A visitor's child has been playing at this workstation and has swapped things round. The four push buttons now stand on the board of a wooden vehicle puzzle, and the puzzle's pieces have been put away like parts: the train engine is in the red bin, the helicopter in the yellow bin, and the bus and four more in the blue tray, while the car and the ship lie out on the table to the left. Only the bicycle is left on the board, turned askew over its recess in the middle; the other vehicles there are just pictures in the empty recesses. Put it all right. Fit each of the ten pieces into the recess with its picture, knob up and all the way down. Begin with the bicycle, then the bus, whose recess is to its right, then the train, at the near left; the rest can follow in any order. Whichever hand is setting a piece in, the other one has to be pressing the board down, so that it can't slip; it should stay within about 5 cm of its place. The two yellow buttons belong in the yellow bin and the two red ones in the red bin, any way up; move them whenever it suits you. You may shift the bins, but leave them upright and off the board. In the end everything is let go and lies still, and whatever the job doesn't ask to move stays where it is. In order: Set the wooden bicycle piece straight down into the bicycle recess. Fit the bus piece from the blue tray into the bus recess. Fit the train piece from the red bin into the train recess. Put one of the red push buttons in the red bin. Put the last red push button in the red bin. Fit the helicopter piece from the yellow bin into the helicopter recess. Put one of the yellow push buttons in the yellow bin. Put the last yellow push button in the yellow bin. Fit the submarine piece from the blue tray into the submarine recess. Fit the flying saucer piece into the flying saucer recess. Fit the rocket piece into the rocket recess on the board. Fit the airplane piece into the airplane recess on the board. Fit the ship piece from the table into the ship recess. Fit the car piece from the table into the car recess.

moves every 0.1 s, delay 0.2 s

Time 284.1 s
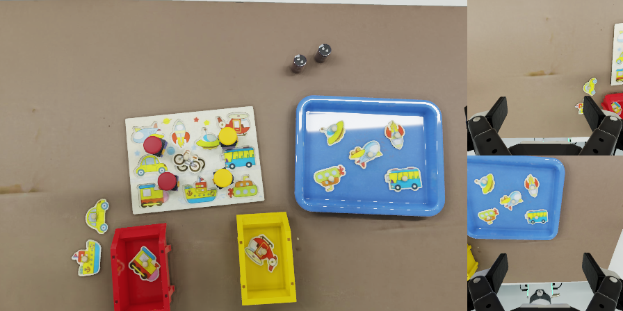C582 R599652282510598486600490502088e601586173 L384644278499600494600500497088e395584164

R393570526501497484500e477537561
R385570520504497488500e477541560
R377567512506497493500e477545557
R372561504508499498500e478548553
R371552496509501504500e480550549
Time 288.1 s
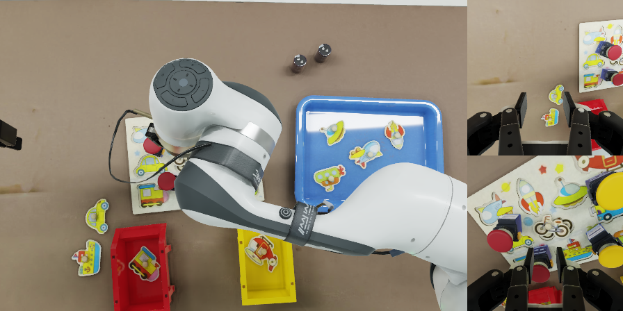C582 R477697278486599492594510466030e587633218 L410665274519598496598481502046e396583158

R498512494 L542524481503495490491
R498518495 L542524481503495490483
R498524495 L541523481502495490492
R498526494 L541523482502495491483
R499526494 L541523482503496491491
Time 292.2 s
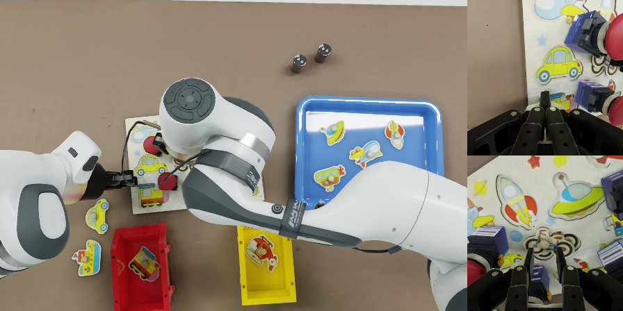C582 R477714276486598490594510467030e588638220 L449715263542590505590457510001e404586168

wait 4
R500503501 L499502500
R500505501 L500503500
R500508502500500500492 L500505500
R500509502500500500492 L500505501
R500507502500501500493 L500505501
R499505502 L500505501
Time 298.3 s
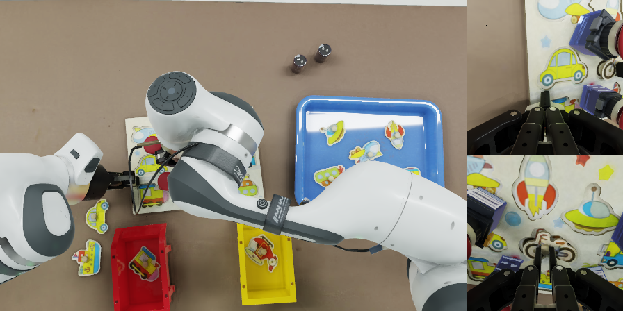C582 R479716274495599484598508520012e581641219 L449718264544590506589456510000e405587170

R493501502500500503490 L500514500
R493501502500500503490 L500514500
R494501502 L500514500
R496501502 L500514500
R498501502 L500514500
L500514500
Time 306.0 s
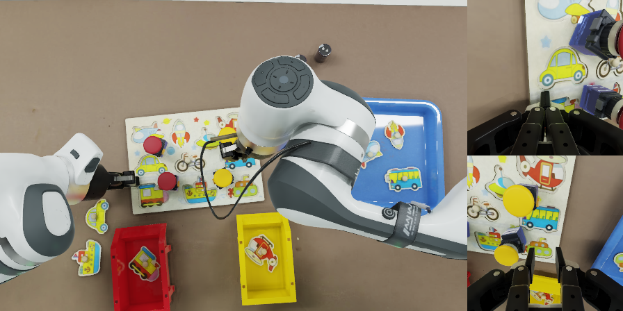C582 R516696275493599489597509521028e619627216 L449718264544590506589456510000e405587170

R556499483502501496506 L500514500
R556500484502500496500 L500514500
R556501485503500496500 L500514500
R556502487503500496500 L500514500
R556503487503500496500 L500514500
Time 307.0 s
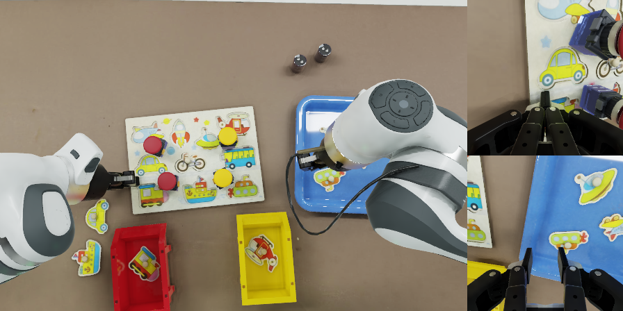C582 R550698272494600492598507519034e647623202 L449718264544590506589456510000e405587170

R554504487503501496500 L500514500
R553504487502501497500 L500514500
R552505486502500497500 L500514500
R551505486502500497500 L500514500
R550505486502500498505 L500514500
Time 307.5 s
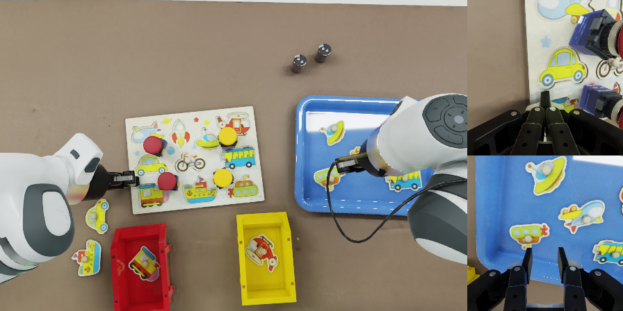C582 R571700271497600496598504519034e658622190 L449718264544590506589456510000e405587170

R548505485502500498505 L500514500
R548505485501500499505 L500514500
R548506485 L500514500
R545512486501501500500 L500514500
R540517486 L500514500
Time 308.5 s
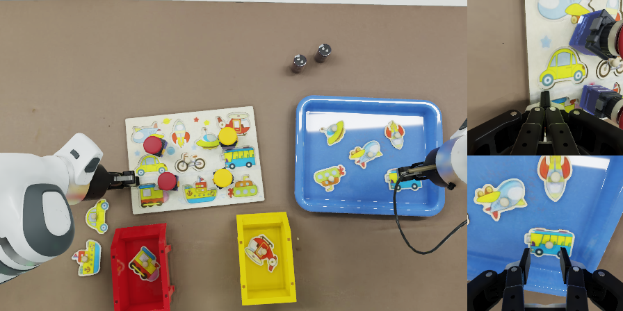C582 R600707268499600500598501518039e671626173 L449718264544590506589456510000e405587170

R504514491 L500514500
R504508492 L500514500
R503504492 L500514500
R503502492 L500514500
R503502492 L500514500
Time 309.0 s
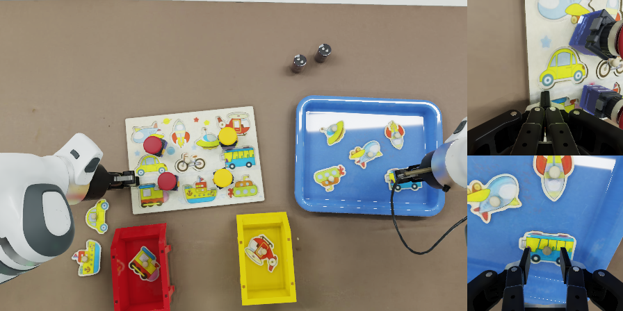C582 R600712268499600500598501518039e672628173 L449718264544590506589456510000e405587170

R503502492 L500514500
R503502493 L500514500
R504502494 L500514500
R504504495 L500514500
R503506497 L500514500
R501506498 L500514500
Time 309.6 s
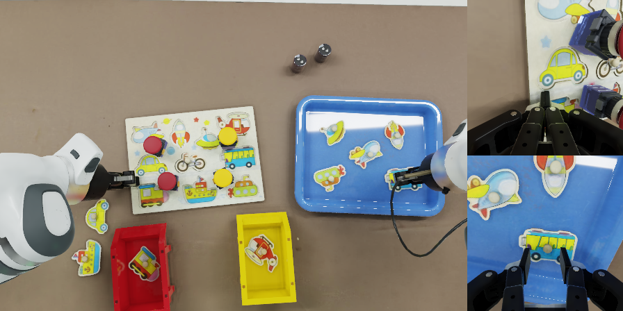C582 R601713266499600500598501518039e673628172 L449718264544590506589456510000e405587170

R500507500 L500514500
R499508501 L500514500
R498506502 L500514500
R497507502 L500514500
R496508503 L500514500
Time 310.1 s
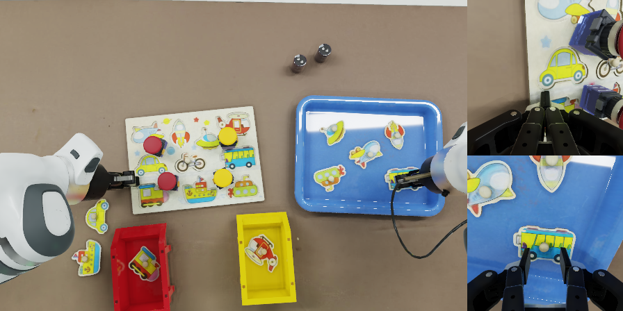C582 R602715265500600499598500519039e673628172 L449718264544590506589456510000e405587170

R496507503 L500514500
R495505503 L500514500
R495503504 L500514500
R495501504 L500514500
R495501504 L500514500
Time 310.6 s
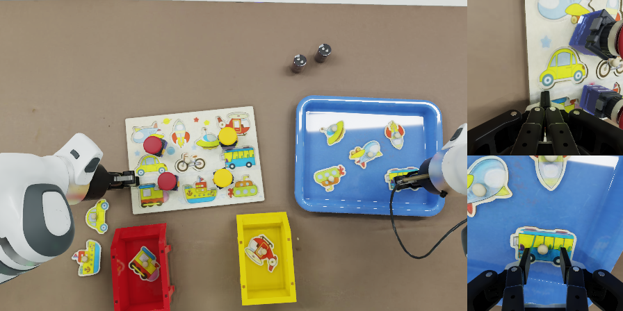C582 R602717265500600499598500519039e673629172 L449718264544590506589456510000e405587170

R496501504 L500514500
R496501504 L500514500
R497501503 L500514500
R497501502 L500514500
R499500502 L500514500
R500500502 L500514500
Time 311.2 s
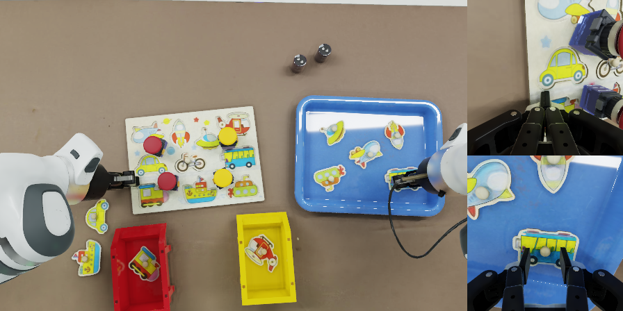C582 R601717265499600499598501518039e673629172 L449718264544590506589456510000e405587170

R501499502 L500514500
R502499502 L500514500
R502499502 L500514500
R501499502 L500514500
L500514500
L500514500
L500514500
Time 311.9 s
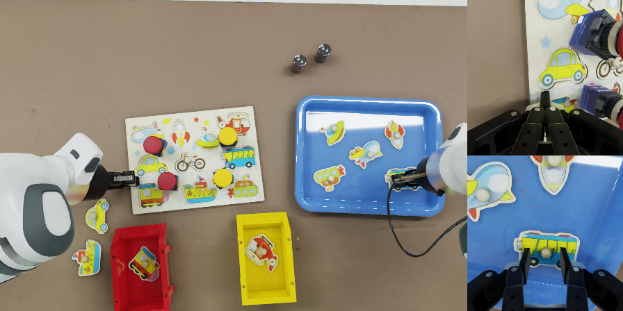C582 R601717266499600500598501517039e673629173 L449718264544590506589456510000e405587170

L500514500
R500500500500499499461 L500514500
R500500499500499499461 L500514500
R501500499500499499462 L500514500
R501500499500500499478 L500514500
R502500499500500499489 L500514500
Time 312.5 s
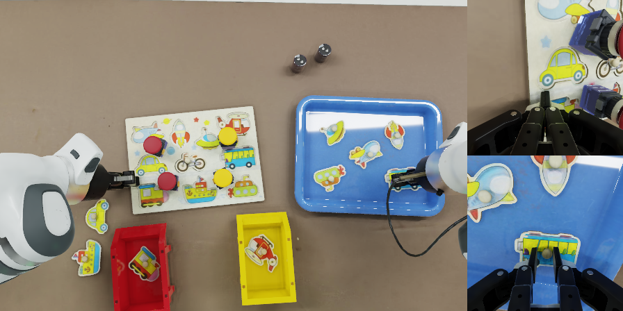C582 R601717266499600500598501518017e673629173 L449718264544590506589456510000e405587170

R502500499500500499489 L500514500
R502500499500500499489 L500514500
L500514500
L500514500
L500514500
L500514500
R501488499 L500514500
R501476499 L500514500
R496462500 L500514500
R491452500 L500514500
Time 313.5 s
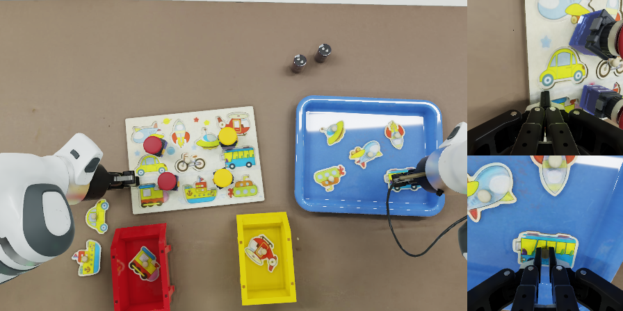C582 R601716266500600500598500518012e673629173 L449718264544590506589456510000e405587170

R478459499 L500514500
R467470500 L500514500
R458483501498500501490 L500514500
R452490502 L500514500
R450491503497501500490 L500514500
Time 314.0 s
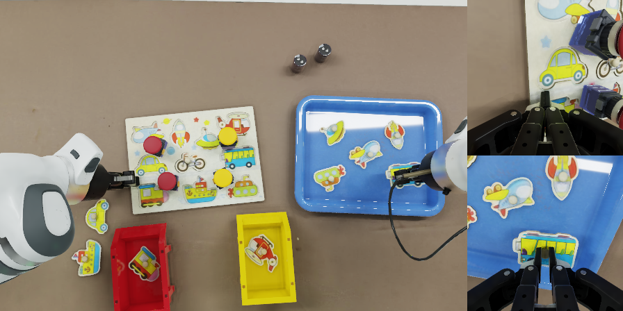C582 R595704267500600502598500519012e671627174 L449718264544590506589456510000e405587170

R452491504497501499490 L500514500
R454491505497502499490 L500514500
R455491506497502499490 L500514500
R455490506497502499490 L500514500
R455490506497502499490 L500514500
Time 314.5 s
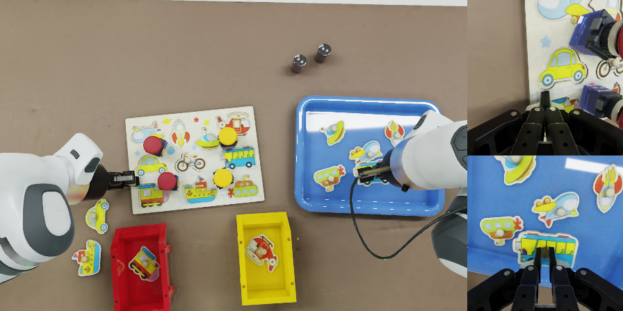C582 R577702269499600502598501521012e664626186 L449718264544590506589456510000e405587170

R455490506498502499490 L500514500
R455490506498502499490 L500514500
R455490506 L500514500
R455490506498502499490 L500514500
R455490506498502499490 L500514500
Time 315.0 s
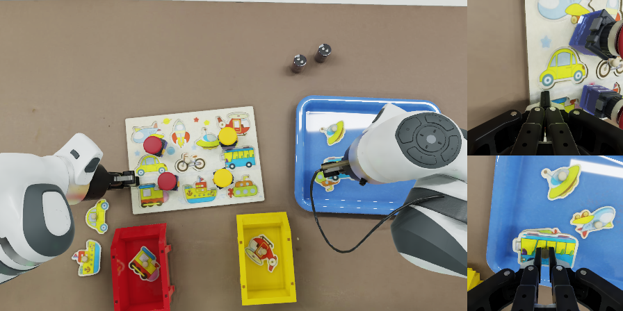C582 R559700271499600501598501521012e654624196 L449718264544590506589456510000e405587170

R455489506498502499490 L500514500
R455489506498502499490 L500514500
R455489506498502499490 L500514500
R455488506498502499490 L500514500
R455488506498502499490 L500514500
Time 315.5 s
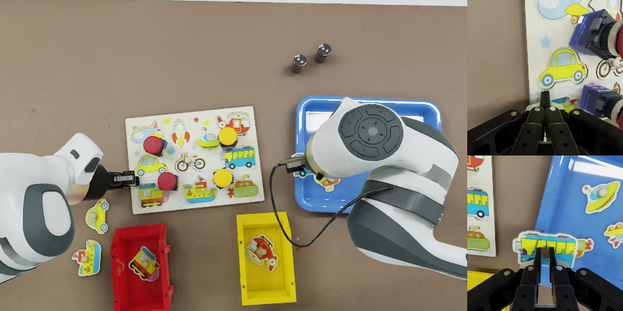C582 R542699273499600501598501522012e641623205 L449718264544590506589456510000e405587170

R454488506498502499490 L500514500
R454487506498502499490 L500514500
R458488506498502499490 L500514500
R462488506498502499490 L500514500
R468488505498502500490 L500514500
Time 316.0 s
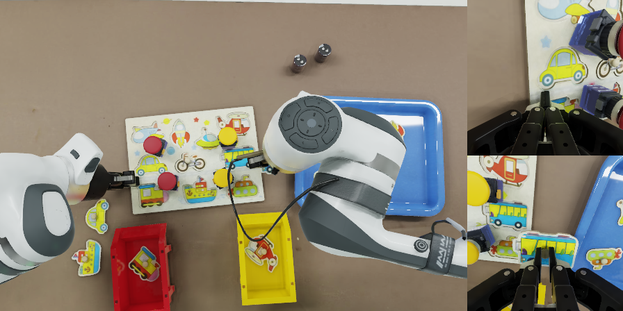C582 R524697275500600501597500523012e627624212 L449718264544590506589456510000e405587170

R472488504498502500490 L500514500
R478495503498503500490 L500514500
R482501502498503500490 L500514500
R489502501498502500490 L500514500
R494499500498502501490 L500514500
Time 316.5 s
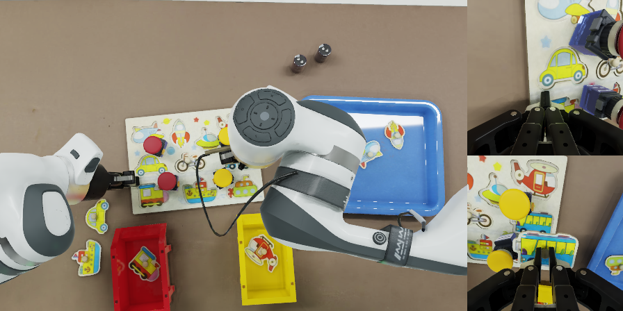C582 R513697276500600502597499523012e616625215 L449718264544590506589456510000e405587170

R496496500498502501490 L500514500
R498494500498502502490 L500514500
R497501499498502502490 L500514500
R497508499498502502490 L500514500
R497515499 L500514500
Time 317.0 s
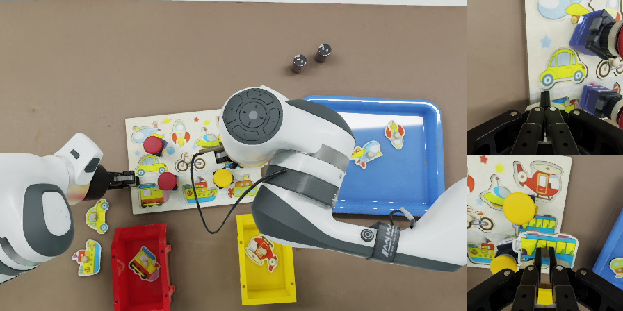C582 R511698277501600501598498522012e613625216 L449718264544590506589456510000e405587170

R496519498 L500514500
R495522497 L500514500
R494523496 L500514500
R493517495 L500514500
R493517495 L500514500
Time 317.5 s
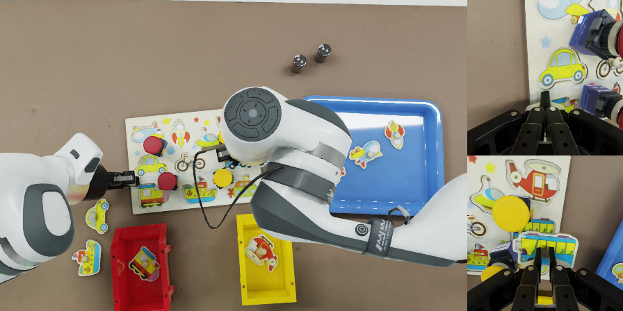C582 R512704278502600500598498521012e613626217 L449718264544590506589456510000e405587170

R494516496 L500514500
R494516497 L500514500
R494512498 L500514500
R494508498 L500514500
R494505499 L500514500
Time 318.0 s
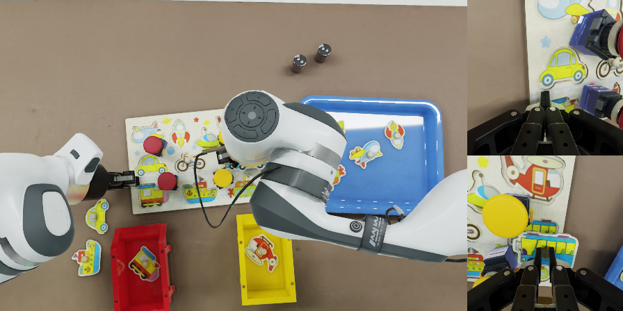C582 R512709277502600498598498521012e613628217 L449718264544590506589456510000e405587170

R494504499 L500514500
R495503499 L500514500
R495503499 L500514500
R496503499 L500514500
R498505499 L500514500
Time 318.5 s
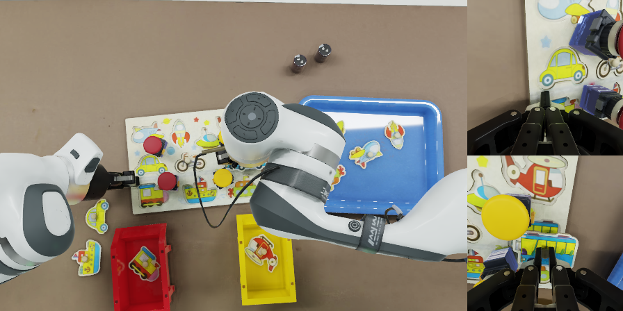C582 R511710277501600499598499521012e613628218 L449718264544590506589456510000e405587170

R500507499 L500514500
R501507499 L500514500
R502508500 L500514500
R502508500 L500514500
R503507501 L500514500
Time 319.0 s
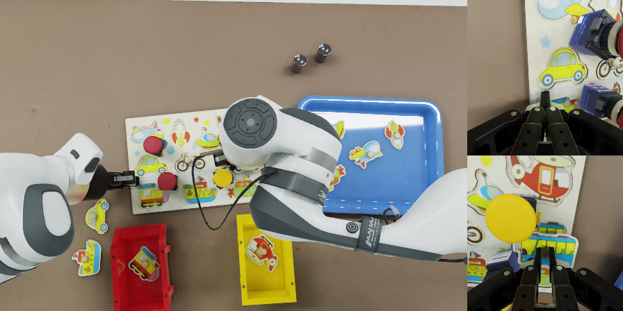C582 R510713276500600500598500521012e613630218 L449718264544590506589456510000e405587170

R503504500 L500514500
R502502501 L500514500
R502500501 L500514500
R502499501 L500514500
R503499501 L500514500
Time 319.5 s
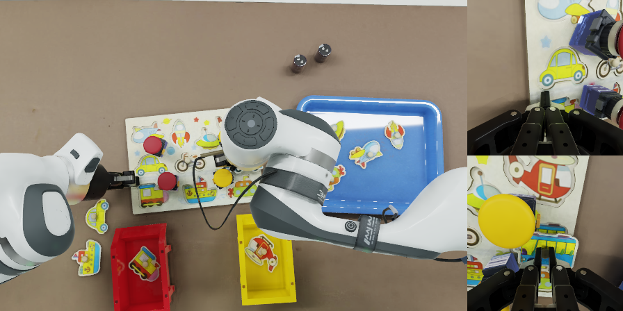C582 R510714276500600499598500521012e613631219 L449718264544590506589456510000e405587170

R503499501 L500514500
R503499501 L500514500
R503499501 L500514500
R502499500 L500514500
L500514500
L500514500
L500514500
L500514500
L500514500
L500514500
L500514500
L500514500
L500514500
L500514500
L500514500
L500514500
R498501502 L500514500
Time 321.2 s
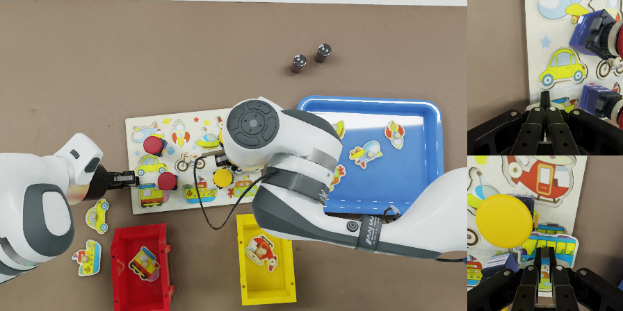C582 R510714276499600499598501521012e613631219 L449718264544590506589456510000e405587170

R495502503 L500514500
R495502503 L500514500
R493503504 L500514500
R490504505 L500514500
R489504505 L500514500
R488506506 L500514500
R486506508 L500514500
R488506509 L500514500
R489505510 L500514500
R491504509 L500514500
R492504508 L500514500
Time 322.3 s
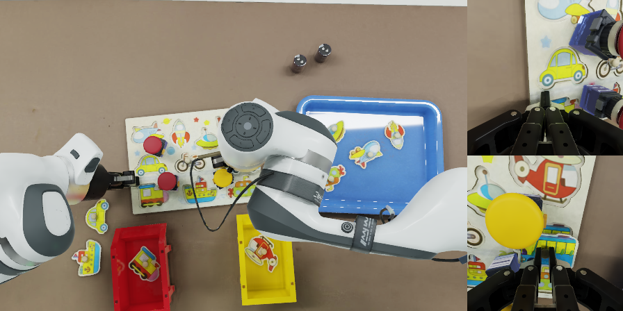C582 R508715276500600500598500521012e612631219 L449718264544590506589456510000e405587170

R493504508 L500514500
R493504508 L500514500
R493503507 L500514500
R494503504 L500514500
R496502501 L500514500
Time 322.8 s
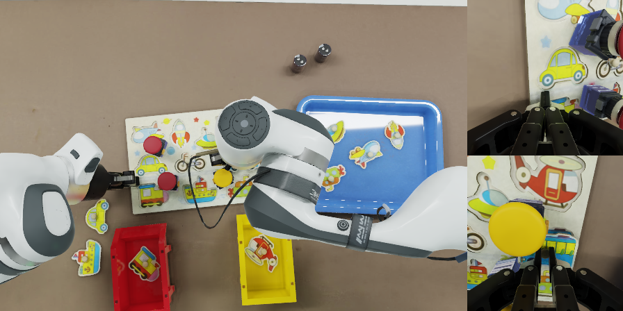C582 R508715278500600500598500521012e611631219 L449718264544590506589456510000e405587170

R499502500 L500514500
R501501499 L500514500
R503501499 L500514500
R502499498 L500514500
R502498498 L500514500
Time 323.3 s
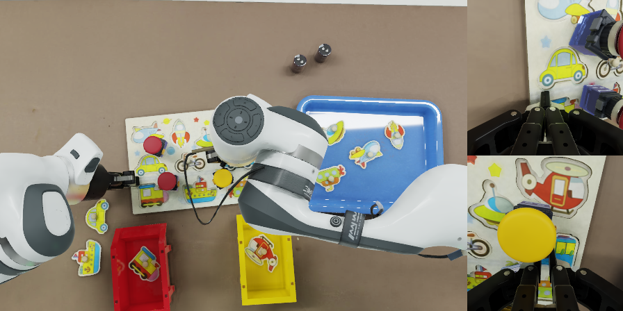C582 R506716279500600500598500520012e609632220 L449718264544590506589456510000e405587170

R502498498 L500514500
R501498499 L500514500
R501499499 L500514500
L500514500
L500514500
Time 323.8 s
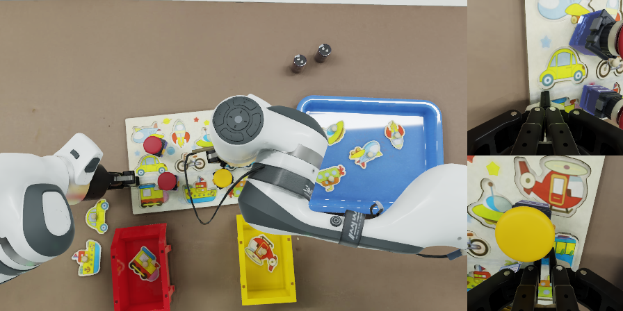C582 R506716278500600500598500520012e609632220 L449718264544590506589456510000e405587170

L500514500
L500514500
R501502499 L500514500
R501503498 L500514500
R500504498 L500514500
R500506498 L500514500
R500507498 L500514500
R500506498 L500514500
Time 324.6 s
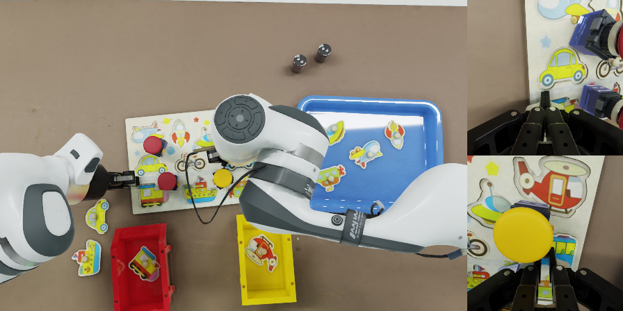C582 R506717278500600499598500520012e609633220 L449718264544590506589456510000e405587170

R500505499 L500514500
R500504499 L500514500
R500504499 L500514500
R500504499 L500514500
R500504499 L500514500
R500504499 L500514500
R500504499 L500514500
R500504499 L500514500
R500502499501500500517 L500514500
R500501499501500500517 L500514500
R500500499501500500517 L500514500
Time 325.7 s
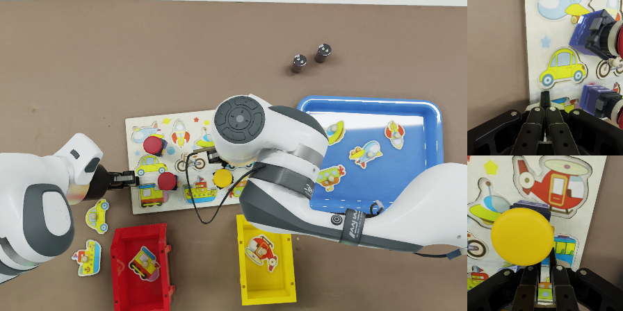C582 R506717278500600499598500521012e609633220 L449718264544590506589456510000e405587170

R500498499500501500508 L500514500
R499485500 L500514500
R499472501 L500514500
R500458501 L500514500
R502447501 L500514500
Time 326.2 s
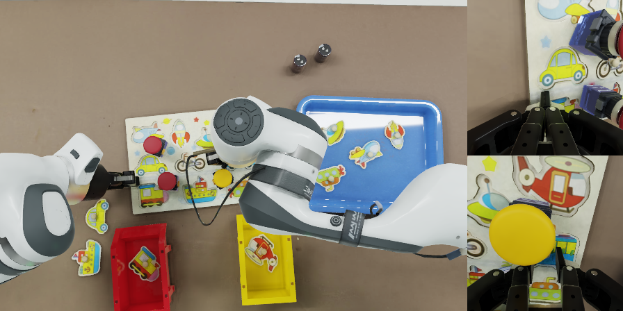C582 R506718278500600499598500521028e609633220 L449718264544590506589456510000e405587170

R504454501 L500514500
R505452499 L500507500
R506450497 L500500500
R509456493497502504493 L500487499
R512463491496503510493 L500475499
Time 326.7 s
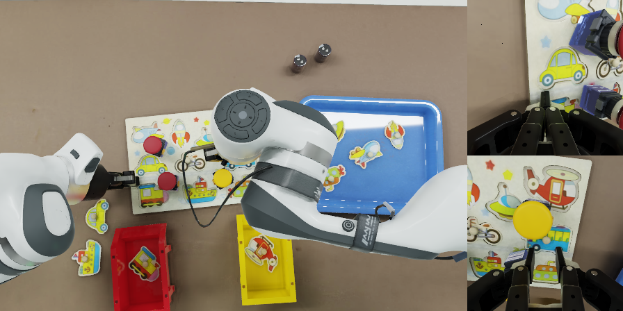C582 R506705279499600501598501521028e611630218 L449718264544590506589456510000e405587170

R516475489495504516485 L500460499
R517486485495504520491 L500446498
R513493484495503518492 L498449496
R510496480494503520491 L496448491
R506497478493503523491 L495449486
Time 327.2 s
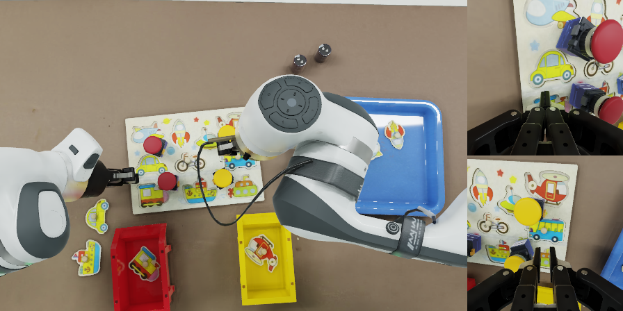C582 R511695279485599500598514516013e621627215 L450711265543590506590457509000e404585167

R506496476493503522488 L495457481498507504500
R509496476493503520500 L495465476498514507500
R512495475494502514500 L495475474498520509514
R514495475495501509500 L495483473499522510505
R511501478496500505500 L497488473500525510507
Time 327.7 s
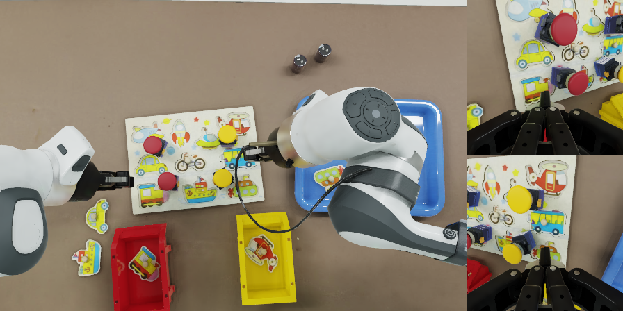C582 R517695274462593498592538512001e641633211 L451697260541591501591459498002e400583157

R508507481497500503500 L498490473501526510495
R503517487497500502500 L498491472501527510505
R500524491498500502500 L497490472502527510500
R498532495 L496490472503527510506
R498537497 L495489473504526510500
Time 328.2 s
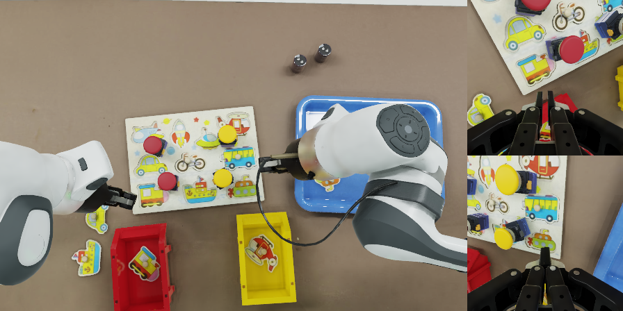C582 R521698269459591496591541511001e648637207 L453696251530595490589468468011e400582155

R497535497 L494489472505526510506
R497531498 L492490471505526510500
R496520499 L491491470506527509505
R495511500 L490492469506527509500
R495504500 L490493469507526509505
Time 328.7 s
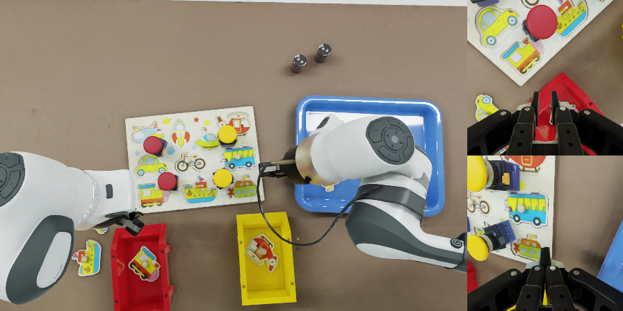C582 R522710268459591496590542511001e649640208 L455695244518597487576478439017e400582151

R496502501 L489492469507526509500
R496501501 L489492469508526508506
R496502501 L489492470509526508500
R497502501 L489492471510526507506
R498502502 L489492473511526507500
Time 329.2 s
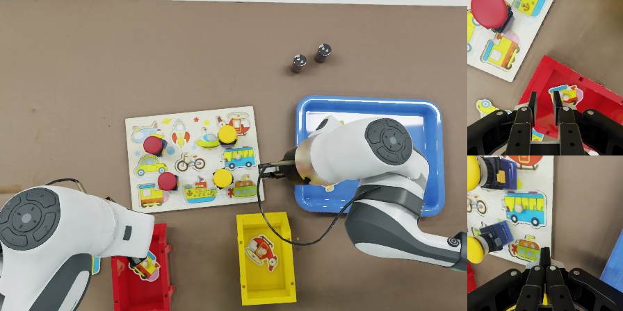C582 R521711268458591495590542511001e650641208 L456695235509599489554486417024e399582145

R499501502 L489493473510523506500
R500500503 L489493473510520505500
R500500503 L490493473508513504500
R500499503 L490493473506507503500
R500500503 L489499477505503503500
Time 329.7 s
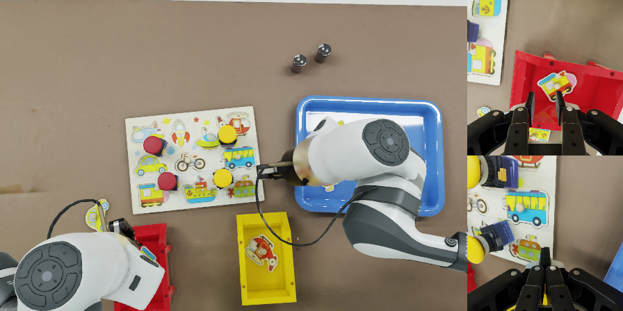C582 R521712267458590495590543511001e649641209 L457695226503600495528494404028e395582137

L489505481505501503500
L489505488504500503500
L490502493504499503500
L491497497504498502500
L492494499504498502500
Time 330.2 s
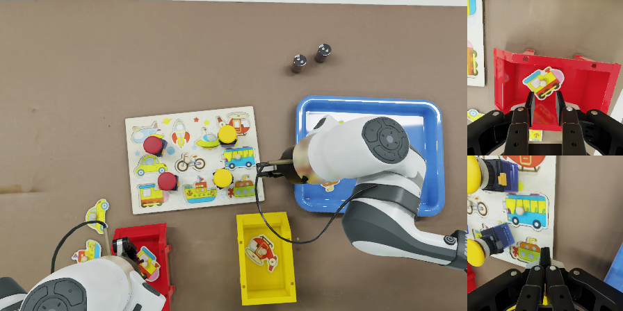C582 R520712268458591495590543511001e649641209 L457697218502600497522496402028e392582132

L492502499504498502500
L491510499503498502500
L491518499503498502500
L492523499503498502500
L494526500502498503500
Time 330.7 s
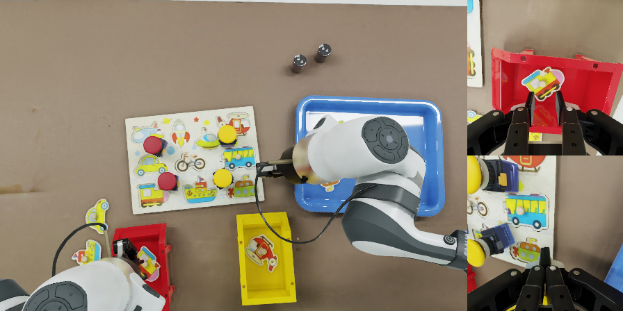C582 R520712269458591495590543511001e649641209 L457699218502600498522497402028e392582132

L496529501501498503500
L497529503501498503500
L498527504501498503500
L498523504500498503500
L498516504500498503500
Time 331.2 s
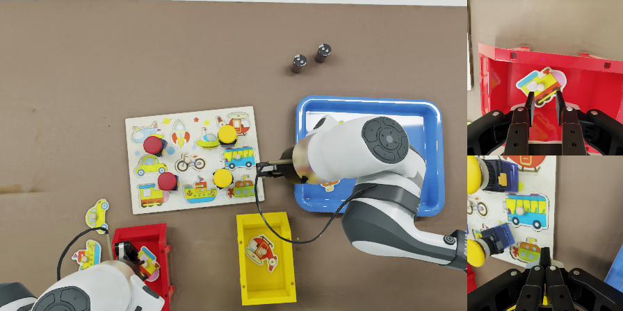C582 R520712269458591495590543510001e649641209 L455709217503600500522499402028e394582134

L498509504501498503500
L498505504501498503500
L498503504501498503500
L497502504501498503500
L497502504501498503500
